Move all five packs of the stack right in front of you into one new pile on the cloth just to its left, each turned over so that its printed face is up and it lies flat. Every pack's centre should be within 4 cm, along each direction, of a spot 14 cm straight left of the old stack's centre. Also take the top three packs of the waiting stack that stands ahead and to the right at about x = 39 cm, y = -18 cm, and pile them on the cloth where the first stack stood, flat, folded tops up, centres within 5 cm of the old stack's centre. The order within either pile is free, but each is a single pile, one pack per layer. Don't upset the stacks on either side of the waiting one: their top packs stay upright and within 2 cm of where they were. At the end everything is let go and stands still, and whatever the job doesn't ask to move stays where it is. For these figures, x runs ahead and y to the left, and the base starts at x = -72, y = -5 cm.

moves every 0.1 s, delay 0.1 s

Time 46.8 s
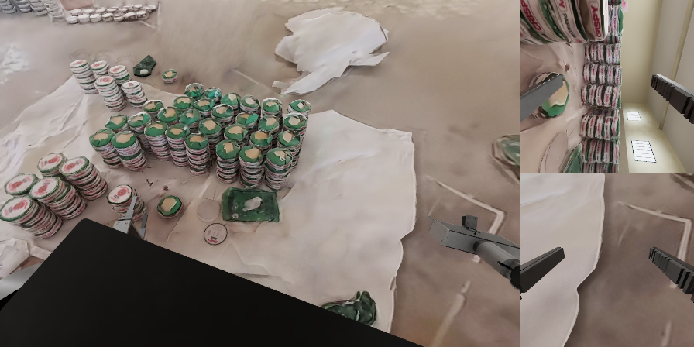C552 R641673339524567571595499468092e603632217 L401680357491512599521403513093e373622245 E520552

L516519501491513549500
L514521500492513547500
L513522501494513544500
L511524501495513541500
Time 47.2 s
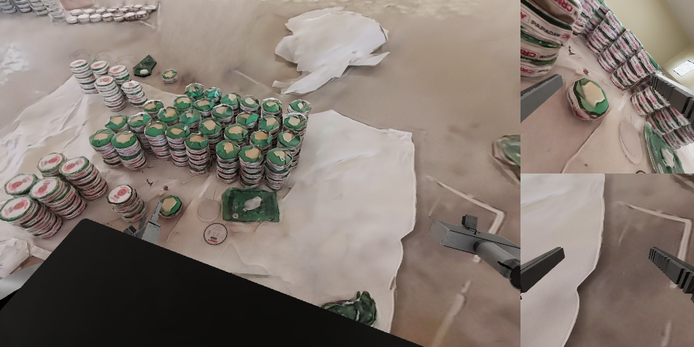C552 R641673339524567571595499468092e603632217 L407689358499520598583445512093e374622246 E520552

L509524501496512538500
L506523501496510535500
L504522501497509530500
L503513500499505515500
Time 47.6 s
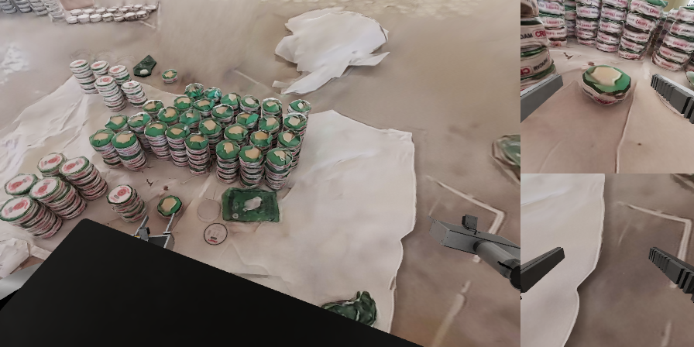C552 R641673339524567571595499468092e603632217 L410699358502527596600497499093e377624248 E520552

L501503500500501503500
hold
hold
hold
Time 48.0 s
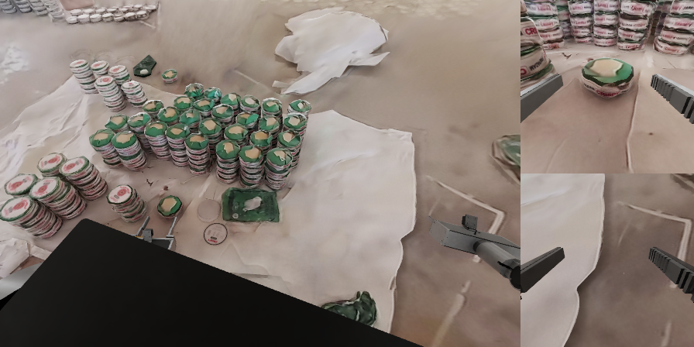C552 R641673339524567571595499468092e603632217 L410700358502527596600500497093e378626250 E520552

L500508508501500500500
L501515515503501500500
L501516521504501500500
L501515525503500500500
L502508527
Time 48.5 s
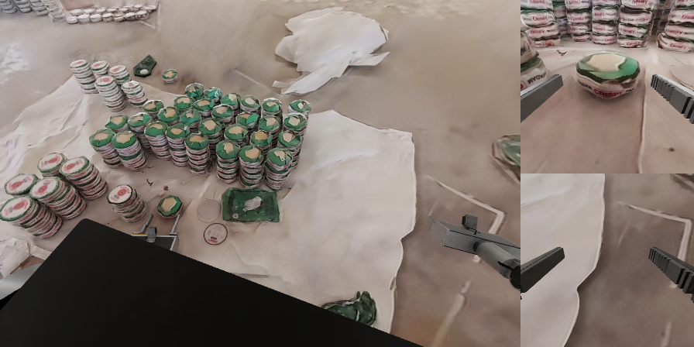C552 R641673339524567571595499468092e603632217 L410707366503523597600500497093e383629259 E520552

L502505526502500500500
L502503521
L502500516
L501499511
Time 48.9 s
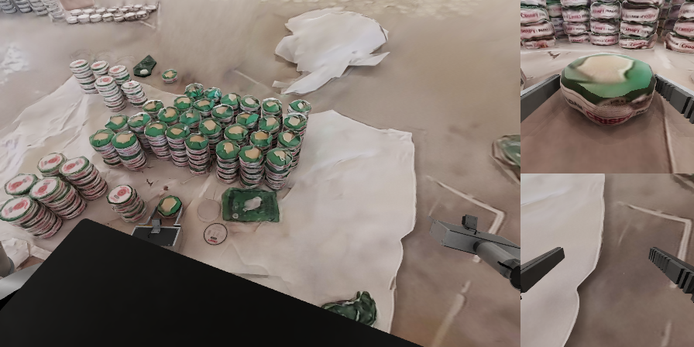C552 R641673339524567571595499468092e603632217 L411708375503521598600500497093e388631267 E520552

L500500508
L500501504500500500460
L500501501500500500460
L500500500500500500461
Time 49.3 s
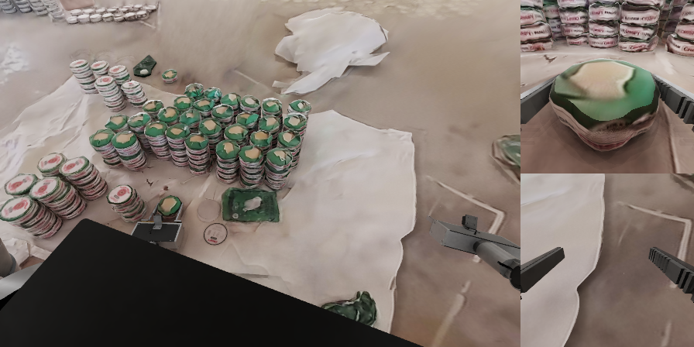C552 R641673339524567571595499468092e603632217 L411708377503521598600500497086e388632269 E520552

L500500500500500500461
L500501500500500500461
L500497500
L500493500
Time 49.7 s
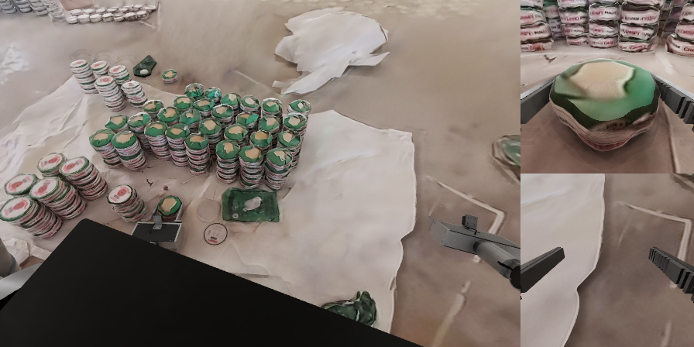C552 R641673339524567571595499468092e603632217 L411708377503521598600500497086e388631268 E520552

L499489500
L499485499
L499491499
hold
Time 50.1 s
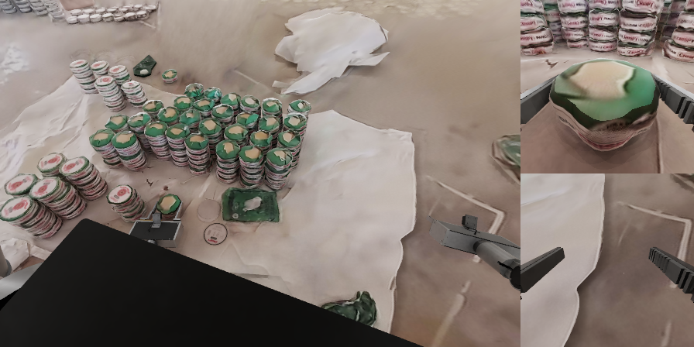C552 R641673339524567571595499468092e603632217 L411704376503522597600499497086e384630264 E520552

hold
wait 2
L499483500502497487490
L498466500503494475490
L494462498503493469490
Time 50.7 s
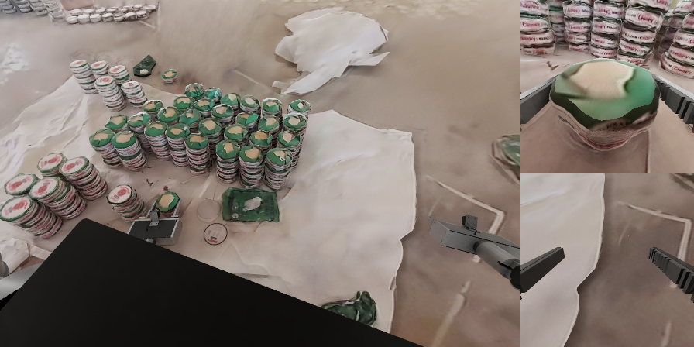C552 R641673339524567571595499468092e603632217 L411696377503519598598480501086e381629262 E520552

L493462497504493465490
L490463498504492462490
L489464498505492460490
L487468498506492457490
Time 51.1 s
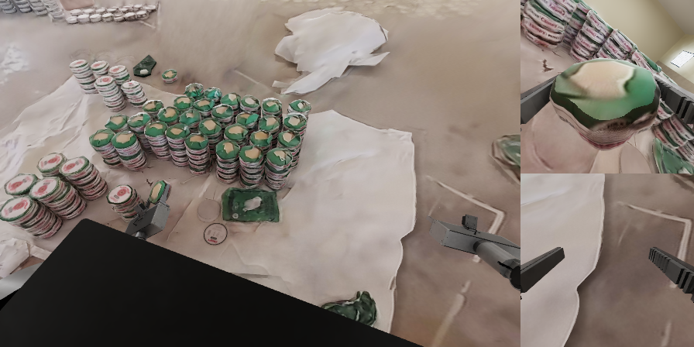C552 R641673339524567571595499468092e603632217 L408678376499511599569428508086e374625256 E520552

L485471498507492455490
L482475498508493455490
L480478499509493454490
L479484499511494453490
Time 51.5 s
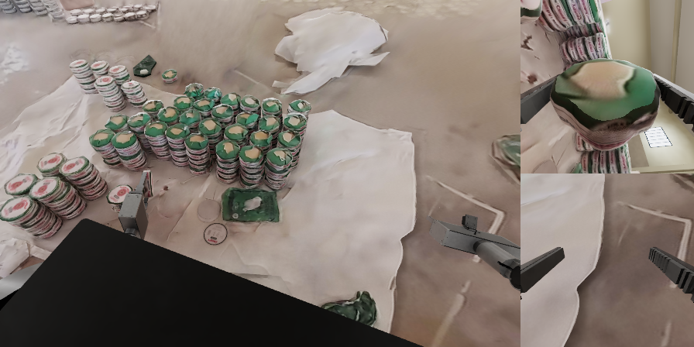C552 R641673339524567571595499468092e603632217 L401668376493503600513401504086e372623254 E520552

L479489499512495454490
L478494499512496455490
L477498499514497456490
L476504498514497459490
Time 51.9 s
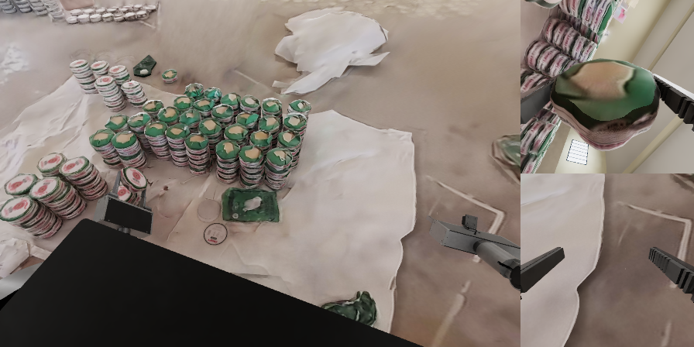C552 R641673339524567571595499468092e603632217 L390663375483491598438424482086e373624257 E520552

L477507498514498461490
L478510499514499464490
L478513500514499467490
L480515499514500471490
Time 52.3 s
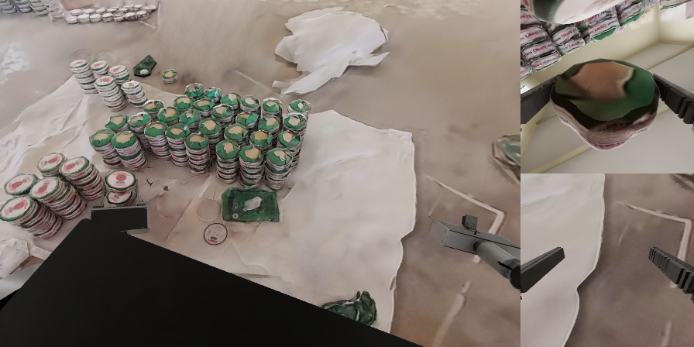C552 R641673339524567571595499468092e603632217 L381667375474484595410469470086e377627261 E520552

L482516499513500474490
L490516500506500487490
L499514501
L501510501
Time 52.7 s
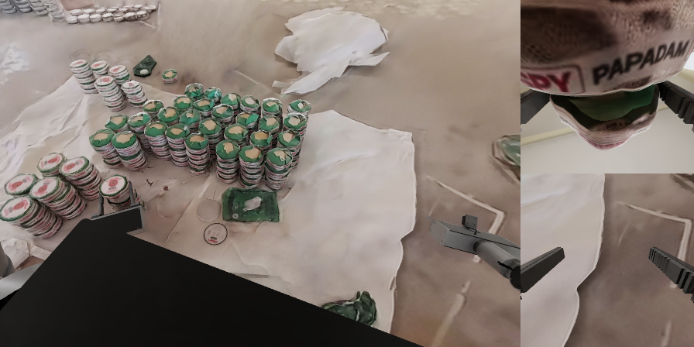C552 R641673339524567571595499468092e603632217 L374674374468479592405500467086e385630269 E520552

L500507500
L500504500500500500514
L500501500500500500507
hold
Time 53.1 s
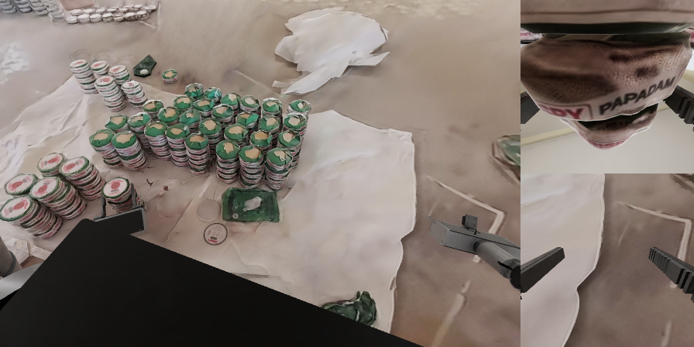C552 R641673339524567571595499468092e603632217 L374676375468479593405500467094e387631271 E520552

hold
hold
hold
L502500495
L504500490
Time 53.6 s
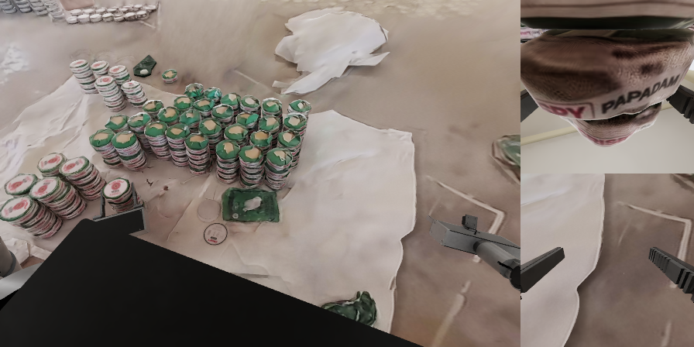C552 R641673339524567571595499468092e603632217 L375675374468479592405500467093e387631269 E520552

L507497479
L510494471
L511493463498498507500
L513491459495497515500
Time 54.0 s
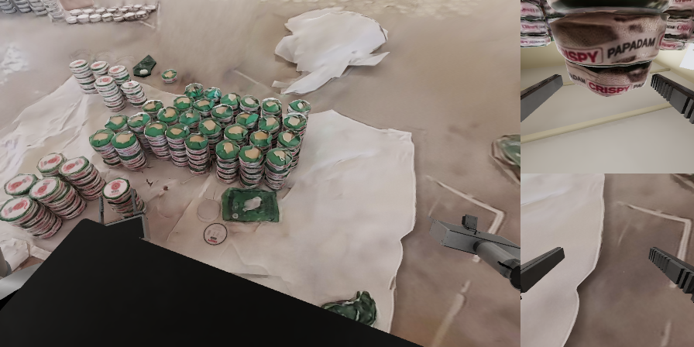C552 R641673339524567571595499468092e603632217 L378673365468478592406498467093e384630262 E520552

L527495478484501530500
L540499498474506542500
L543500505474510546500
L543498506478512547500
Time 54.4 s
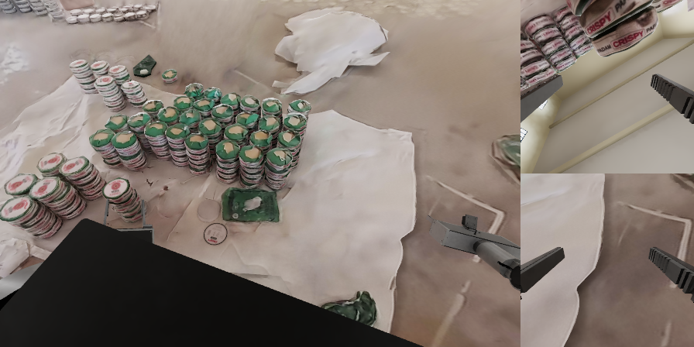C552 R641673339524567571595499468092e603632217 L392670358480490597420444478093e378625249 E520552

L540501510481512549500
L538503516484512548500
L534506524488511548500e500504512
L532508530490510548500e507510519
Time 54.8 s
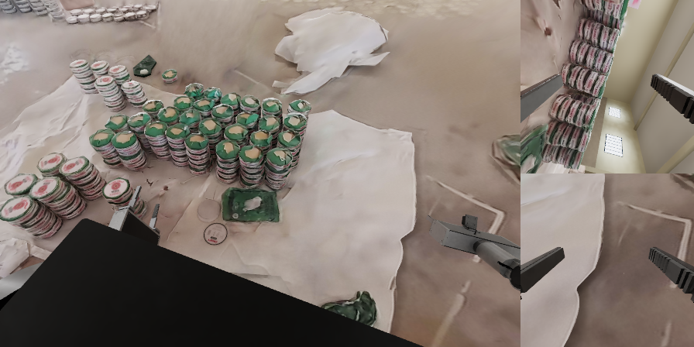C552 R641673339524567571595499468092e603632217 L410672365498512599491401512093e373622248 E520552

L528510538492508546500
L525512545494506545500
L523511548495506544500
L522512548494506542500
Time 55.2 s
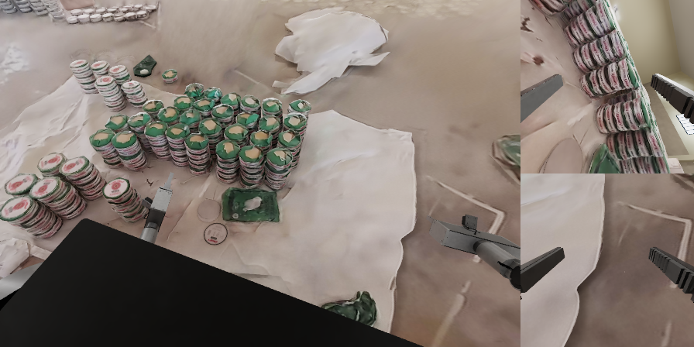C552 R641673339524567571595499468092e603632217 L421677383496521598560422519093e380628262 E520552

L522511549494507543500
L522512548493508543500
L522512548492508542500
L523509550492509541500
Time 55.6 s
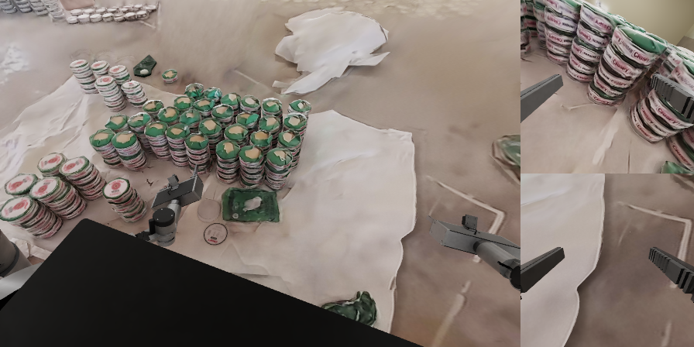C552 R641673339524567571595499468092e603632217 L430683403491529595597480515093e391631281 E520552

L514504530496505522500
L504498508500501503500e508501504
hold
hold
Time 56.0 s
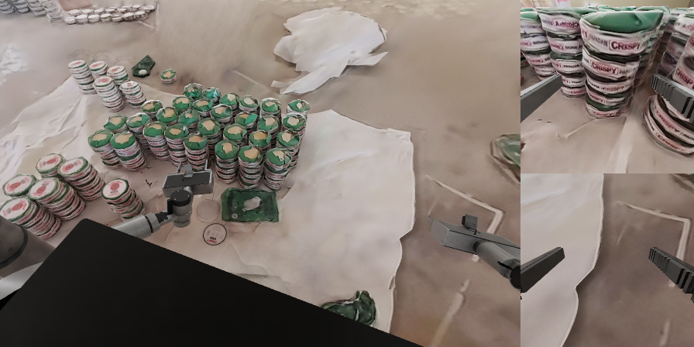C552 R641673339524567571595499468092e603632217 L433684410488530595599500512093e398630292 E520552

hold
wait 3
L500508510
L500514521
L499514527
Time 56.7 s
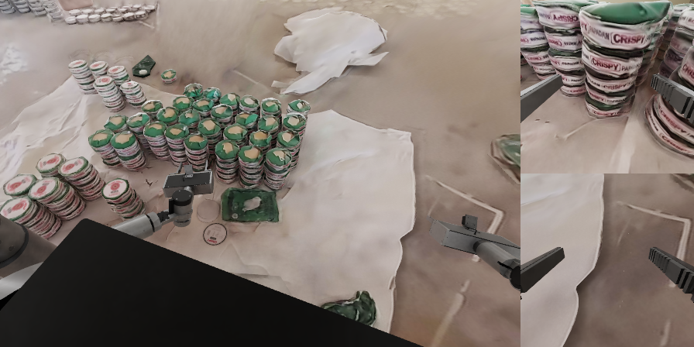C552 R641673339524567571595499468092e603632217 L433688414489531595599500512093e401629295 E520552

L500513530500499501500
L499510526
L500505522
L500500518
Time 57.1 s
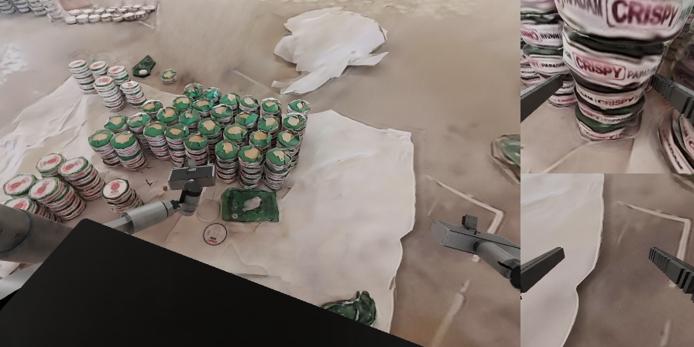C552 R641673339524567571595499468092e603632217 L432692424488530594599501513093e409626304 E520552

L500500514
L499500511
L500499509
L500500506
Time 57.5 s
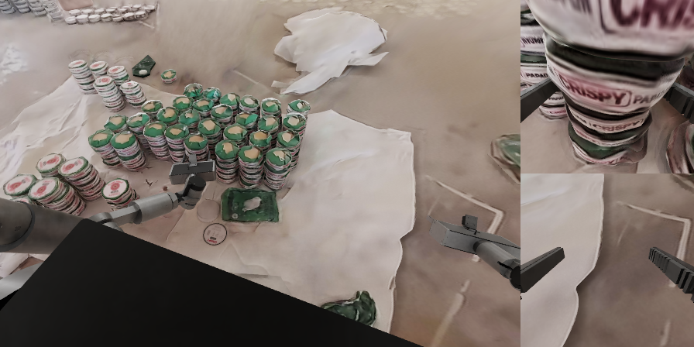C552 R641673339524567571595499468092e603632217 L432692430488530594599501513093e413623309 E520552

L500500504
L500500502500500500460
L500500501500500499460
L500501500500500500460
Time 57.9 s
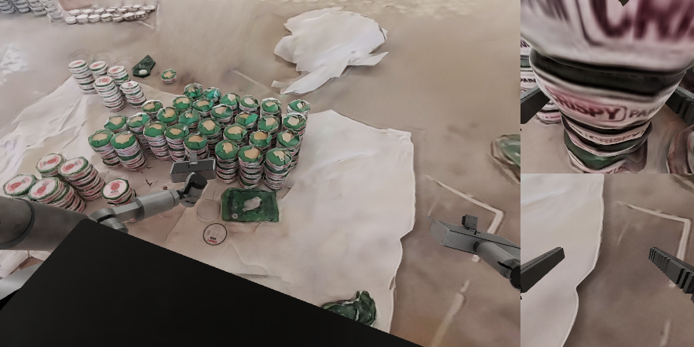C552 R641673339524567571595499468092e603632217 L432692432488531595599500512087e415622311 E520552

L500501500500500500460
L500500500500500500460
L500498499
L500495499
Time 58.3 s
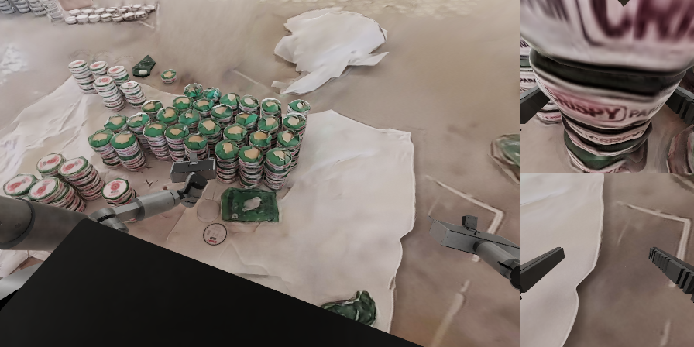C552 R641673339524567571595499468092e603632217 L433692431488531594599500512087e414623310 E520552

L500492496
L500490494
L499494496
hold
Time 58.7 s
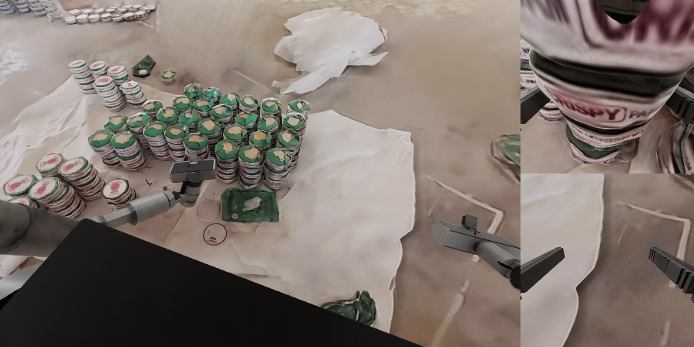C552 R641673339524567571595499468092e603632217 L433689429489532594599500512087e410625307 E520552

hold
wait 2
L501499497
L501498493
L502499485
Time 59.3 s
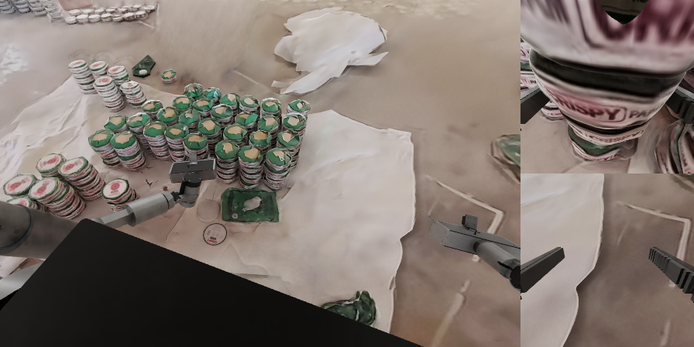C552 R641673339524567571595499468092e603632217 L434689428489531594599500512087e409625305 E520552

L502499478
L500502470
L498503464
L487509460500502500490
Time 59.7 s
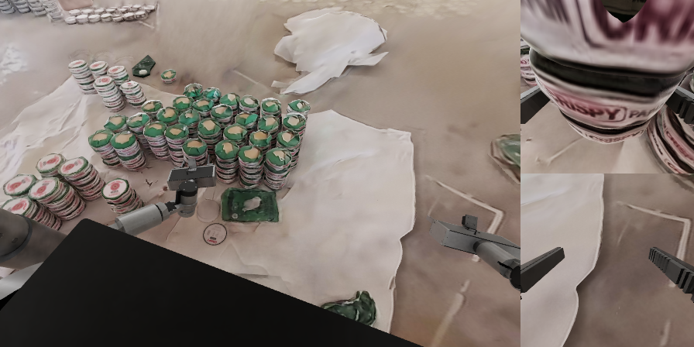C552 R641673339524567571595499468092e603632217 L434688418489531594599500512087e403629297 E520552

L478514459
L473517458499503500490
L473515459500504500490
L472516459500503501490
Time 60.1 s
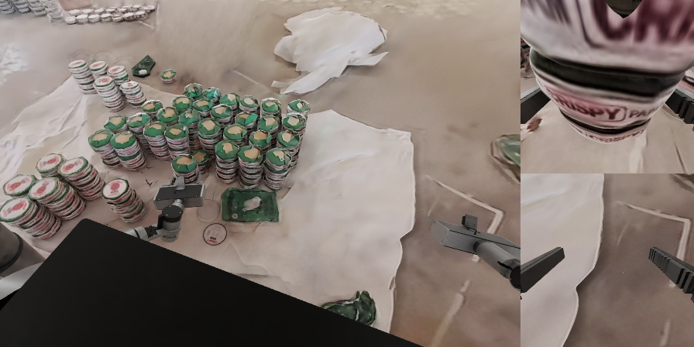C552 R641673339524567571595499468092e603632217 L424693398493531595600499507087e389630282 E520552

L474516459500503501490
L477515463500503500490
L480516466499503501490
L485516473e493499481
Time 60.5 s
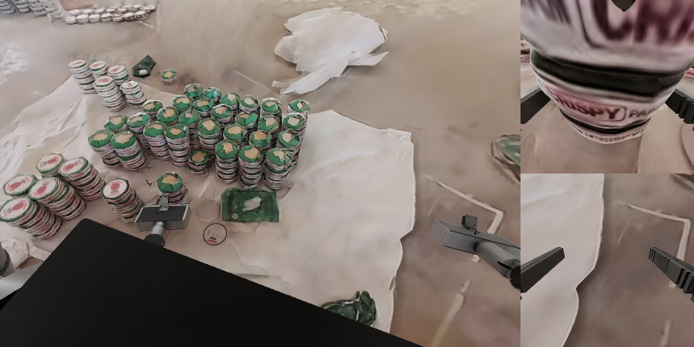C552 R641673339524567571595499468092e603632217 L414700382497531595600499503087e380628272 E520552

L489516477e500501485
L495515488
L499515497
L501510500
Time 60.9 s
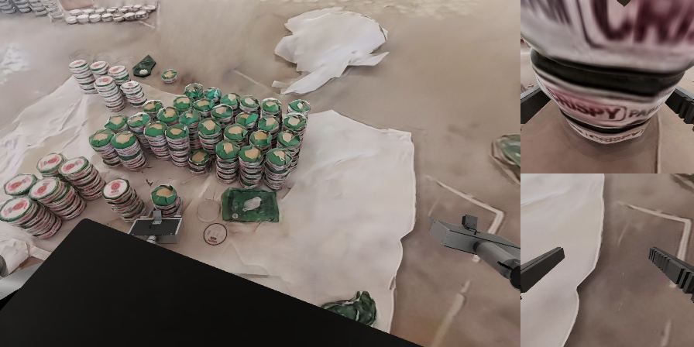C552 R641673339524567571595499468092e603632217 L411706377498531595600500503087e380628269 E520552

L501506501
L500503501500500499514
L500502500500501500506
hold
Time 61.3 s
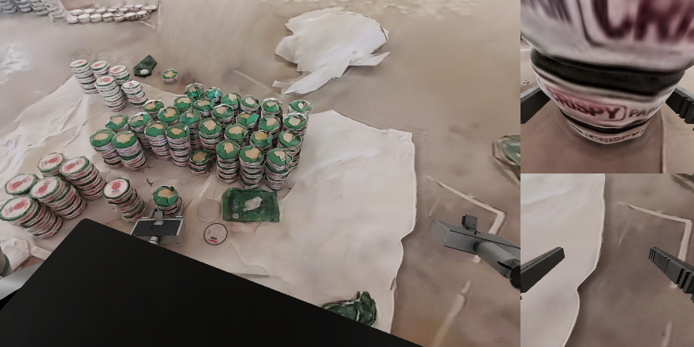C552 R641673339524567571595499468092e603632217 L411707378498530595600500502094e381629270 E520552

hold
hold
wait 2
L500500494
L500499489
